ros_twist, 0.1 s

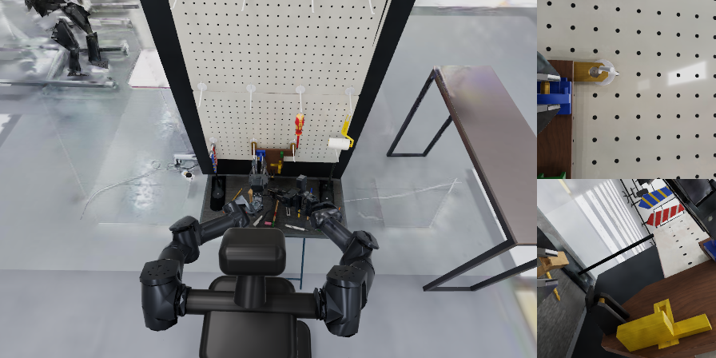R 573 -47 178, 48 85 -23, 75 -53 -41, 21. L 634 13 342, 97 0 26, 0 -100 1, 21. Camera -149 -43 1369, 55 1 -83, 3 -100 1

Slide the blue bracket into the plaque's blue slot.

right_twist: {linear: {x: 0.000, y: 0.000, z: 0.000}, angular: {x: 0.00, y: 0.00, z: 0.00}}
right_gripper: {position: 0.020}
left_twist: {linear: {x: 0.000, y: -0.019, z: 0.000}, angular: {x: 0.00, y: 0.00, z: 0.00}}
left_gripper: {position: 0.000}
